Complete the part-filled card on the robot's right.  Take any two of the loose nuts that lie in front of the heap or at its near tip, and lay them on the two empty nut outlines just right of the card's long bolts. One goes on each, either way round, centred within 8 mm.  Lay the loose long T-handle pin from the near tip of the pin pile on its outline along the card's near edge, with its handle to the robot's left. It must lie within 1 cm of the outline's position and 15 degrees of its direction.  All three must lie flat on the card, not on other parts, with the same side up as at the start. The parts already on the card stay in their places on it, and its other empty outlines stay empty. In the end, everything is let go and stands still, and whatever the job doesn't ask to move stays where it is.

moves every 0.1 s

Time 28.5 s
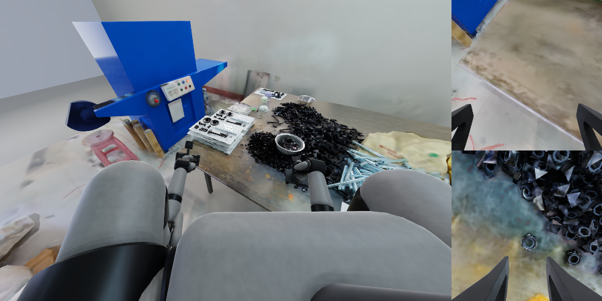C547 R589664341506595530598500479032e571609253 L439656380485565575597523500089e453604263

R502514506e494499506
R502512505e493500506
R499510504
R499508504
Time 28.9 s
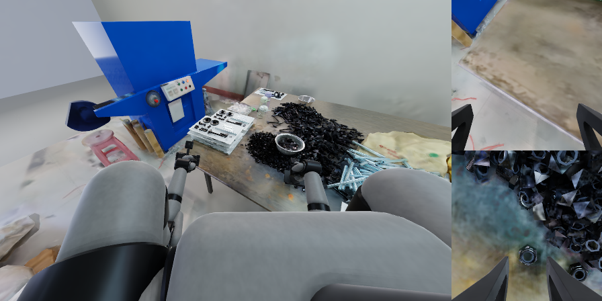C547 R589668343507595530598500479032e569609255 L439656380485565575597523500089e453604263

R501506503
R500505503
R500503501500500501468
R500501501500500501468
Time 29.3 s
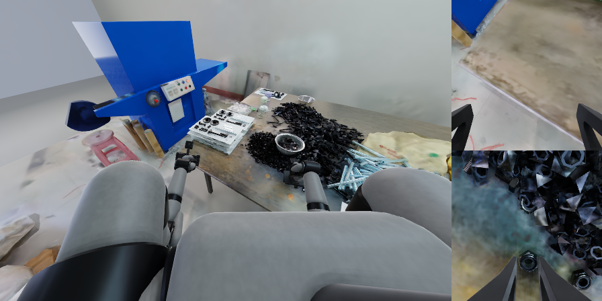C547 R589670343506595530598500479017e569609256 L439656380485565575597523500089e453604263

R501500501500500500482
R501500500500501500486
R500501499500501500486
R501501499500500500486
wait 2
